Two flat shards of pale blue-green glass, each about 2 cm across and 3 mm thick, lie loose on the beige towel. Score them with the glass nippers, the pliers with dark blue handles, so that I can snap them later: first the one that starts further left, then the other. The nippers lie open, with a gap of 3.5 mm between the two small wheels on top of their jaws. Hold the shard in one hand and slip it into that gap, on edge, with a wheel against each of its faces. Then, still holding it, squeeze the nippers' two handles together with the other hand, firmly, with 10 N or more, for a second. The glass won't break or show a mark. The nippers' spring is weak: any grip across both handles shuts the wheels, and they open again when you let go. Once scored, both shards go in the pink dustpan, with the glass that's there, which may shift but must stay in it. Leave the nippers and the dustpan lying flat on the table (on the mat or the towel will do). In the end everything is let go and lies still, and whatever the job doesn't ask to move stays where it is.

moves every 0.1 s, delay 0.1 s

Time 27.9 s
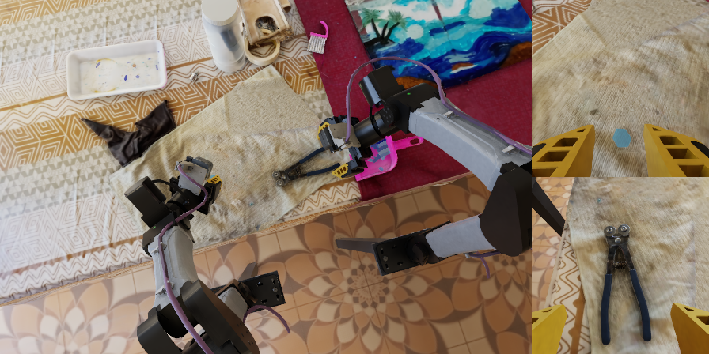C579 R533683296436572473466505594084 L462689289537561570590496457036

R479513493501496506500 L515500499512514498500
R485509495501497505500 L516497501510511497500
R490505495500498505500 L513492502509508498500
R493504495500498504500 L513491502507507498500
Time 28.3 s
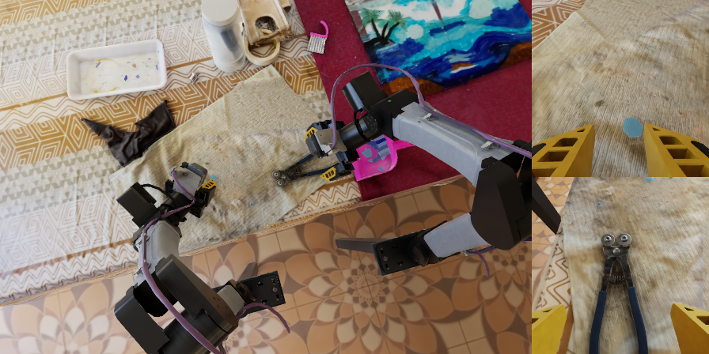C579 R528687295436571472462503592084 L461693288542557570586498450036

R494504494499499504500 L513490501506506497500
R495503494499498504500 L513491500506506497500
R495503493499498504500 L512491500506506496500
R496503493499498503500 L513491500506506496500
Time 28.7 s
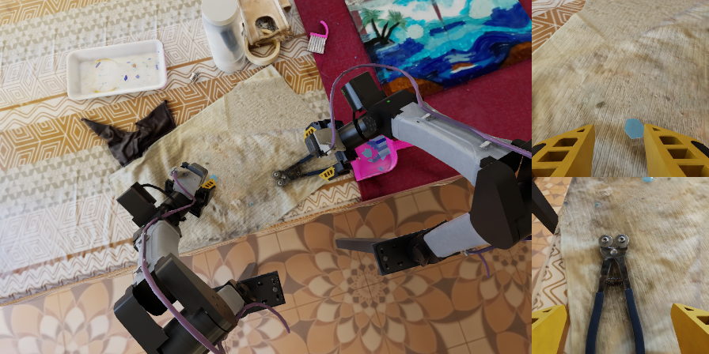C579 R527687296435571472462502592084 L461693289543557571586499449036

R497503494499499503500 L511492500505505496500
R498501497 L509494499503503497500
R498500499 L506496499501502498500
L504497500
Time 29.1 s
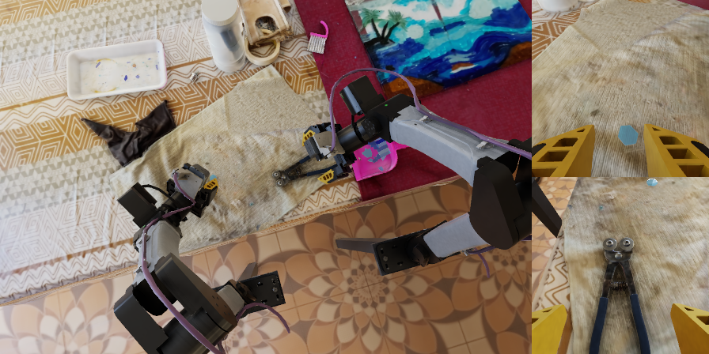C579 R526688294434569470461502592084 L463691289546552571584500446036

L502498500
L501498500
hold
hold
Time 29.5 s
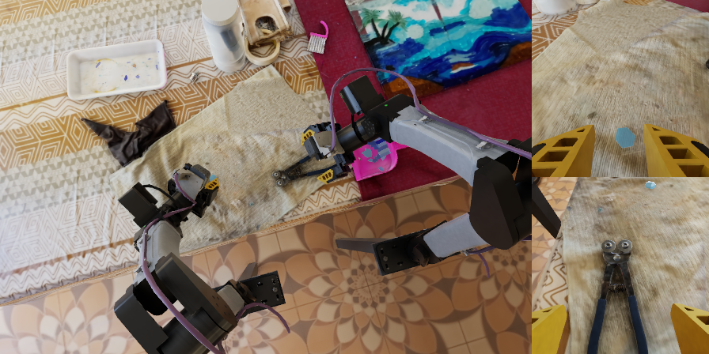C579 R526687294433568471461501592084 L464691289547552571583499445036

hold
L499498501
L499498501
L498498501
L498498501
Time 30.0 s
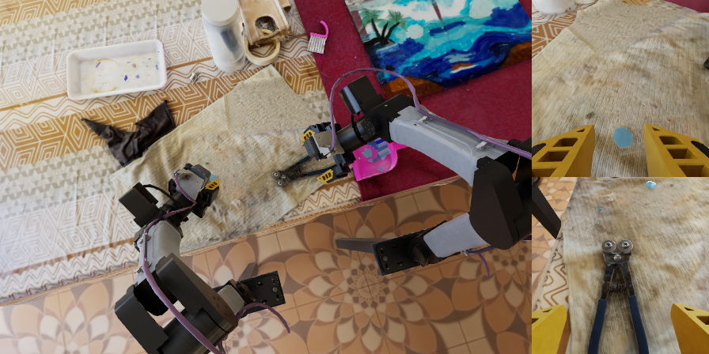C579 R526687294433568471461501592084 L464691288548552571583499445036

L498499501
L498500501
L498500501
L498500501
R501505499 L499504501
R501511499 L500508500500501501500
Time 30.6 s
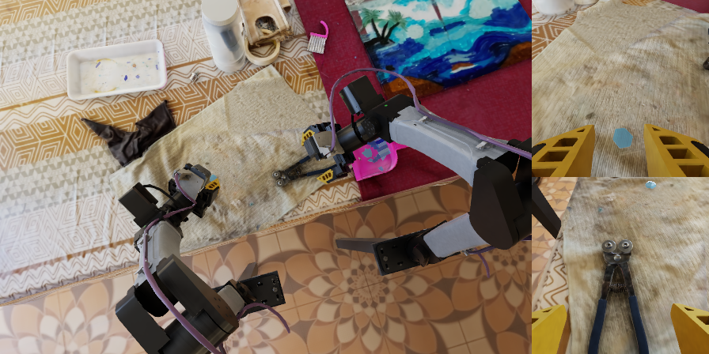C579 R526688294433568470461502592084 L464691288548552571583499445036

R500522499 L502516499500502501500
R498531501501499500500 L504524498500503500500
R498532502 L504527498
R497526504 L503524498
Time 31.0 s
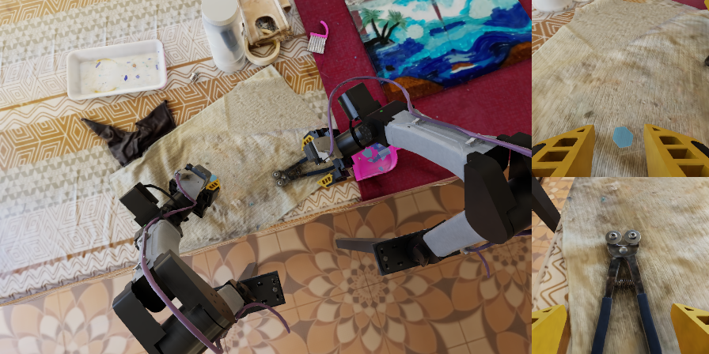C579 R527694292434569469461504592084 L464693288549552570583499444036

R497515506504500502500 L503518498
R497509507504500502500 L504515498
R497506506503500501500 L505513497
R498504505 L505512496
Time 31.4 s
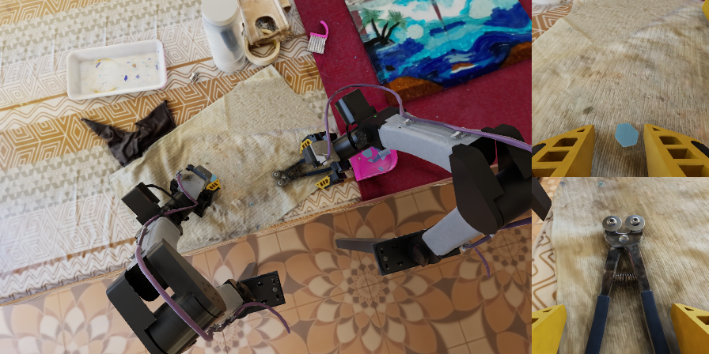C579 R526699292434568469460503592084 L464696289549552570582500443036

R499503503 L505512496
R499502503 L505512495
R499502503 L506512495
R499502503 L505509496
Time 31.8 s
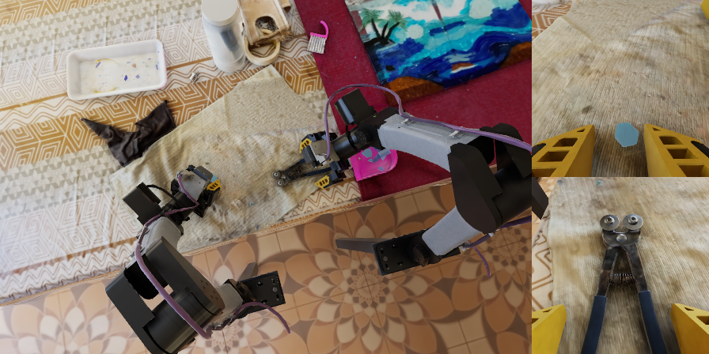C579 R526700293434568470460502592084 L464697289549552570582500443036

R500502502 L503504498
R500502502 L502504498
R500501502 L502504497
L502504497
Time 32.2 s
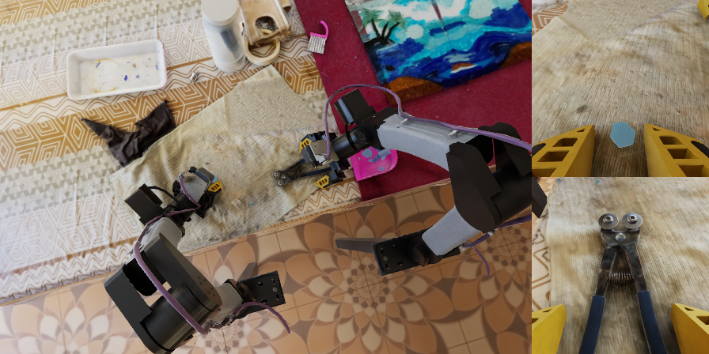C579 R526700293434568470460502592084 L465698289549551571582501442036

L501504497
L501504497
L501503498
L501503498
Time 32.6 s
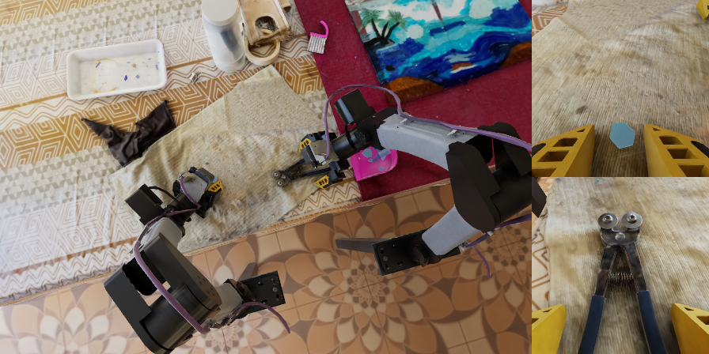C579 R526700293434569470461502592084 L465698289550550571582501442036

L500503498
L500503498
L500503498
L500503498
L501503498
L501503498
L501503498
L501503498
L500502498498500500495
L500502498498500500495
L500502498498500500490
L500501499498500500490
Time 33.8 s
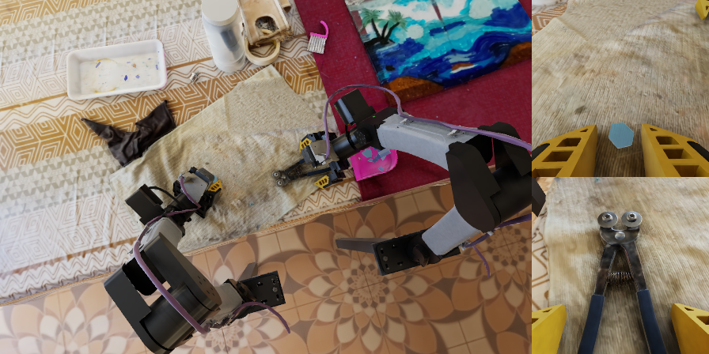C579 R526700293434569470461502592084 L465698289550550571581501442030

L500501499498500500490
L499501499498499500490
L499501499498499500490
L499501499499499500490
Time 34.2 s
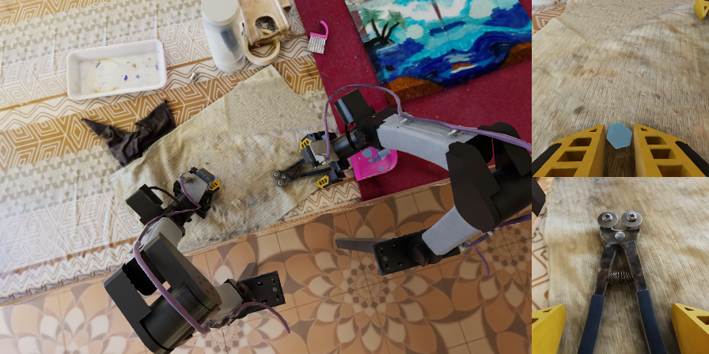C579 R526700293434569470461502592084 L465698288550550570581501442019

L499501499499499500495
L499499499495499499495
L499497499492498499495
L499491499483496497505
